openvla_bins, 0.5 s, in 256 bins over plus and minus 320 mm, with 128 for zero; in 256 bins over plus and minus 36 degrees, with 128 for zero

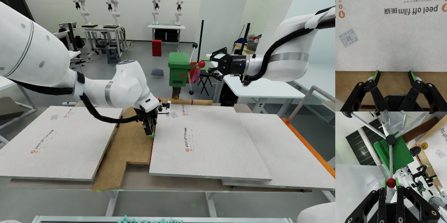R 154 -206 619, -93 -14 34, -5 97 26, 33. L -69 95 695, 23 77 60, -3 62 -79, 82. Camera 576, 3 -79 -62

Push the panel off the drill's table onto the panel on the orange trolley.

128 128 127 129 126 128 0 146 129 128 128 128 128 255
